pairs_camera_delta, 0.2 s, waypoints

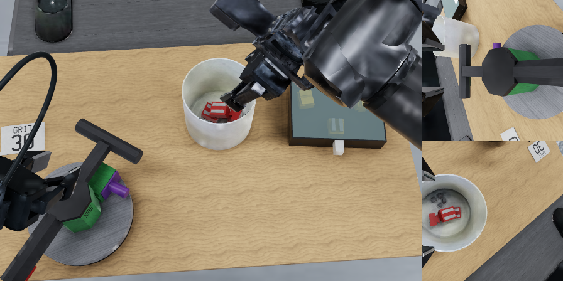R 48 -94 799, -42 12 90, 50 -79 34, 76. L -216 42 700, 34 -24 91, -86 -46 20, 46. Camera 895, 0 -39 -92

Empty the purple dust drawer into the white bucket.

R: position x=+2 y=-3 z=+1 rotation rx=+0.1 ry=+0.3 rz=-0.1 grip=+1 | L: position x=-1 y=+1 z=+0 rotation rx=-0.3 ry=-0.4 rz=-0.2 grip=-1
